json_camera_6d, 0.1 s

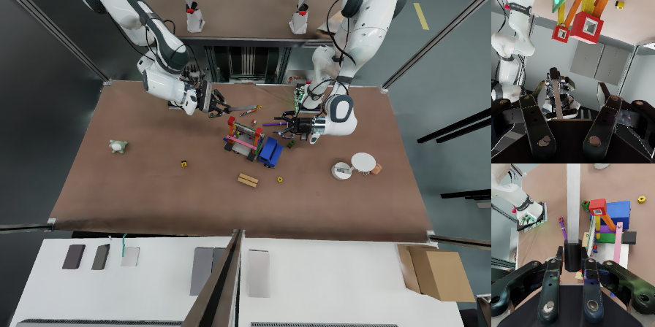R -94 -272 779, 77 8 64, -19 98 11, 24. L 149 -194 786, -97 -7 24, -8 100 -3, 62. Camera 1053, 0 -31 -95
{"right": {"position": [-0.094, -0.272, 0.779], "rotation": [0.611, 0.206, -0.764, -0.195, 0.975, 0.107], "gripper": 0.024}, "left": {"position": [0.149, -0.194, 0.786], "rotation": [0.233, 0.051, 0.971, -0.083, 0.996, -0.033], "gripper": 0.062}}

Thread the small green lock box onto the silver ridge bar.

{"right": {"position": [-0.130, -0.289, 0.798], "rotation": [0.711, 0.215, -0.670, -0.254, 0.966, 0.040], "gripper": 0.000}, "left": {"position": [0.177, -0.187, 0.823], "rotation": [0.311, 0.166, 0.936, -0.172, 0.978, -0.117], "gripper": 0.062}}
